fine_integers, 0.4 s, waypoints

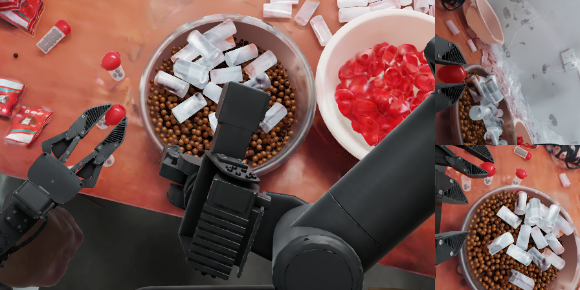R 310 58 198, 45 23 -86, -19 -92 -35, 39. L 392 192 145, 80 -58 -14, -58 -73 -36, 27. Camera 149 -2 864, 27 4 -96, 2 -100 -3
31033,5815,19824,-27448,3788,-6154,3950,39216,19207,14465,19815,-10733,19444,2669

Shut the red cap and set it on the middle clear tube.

28312,-8123,13052,-29355,678,-7309,3940,40325,22742,11837,21886,-11847,15317,2037
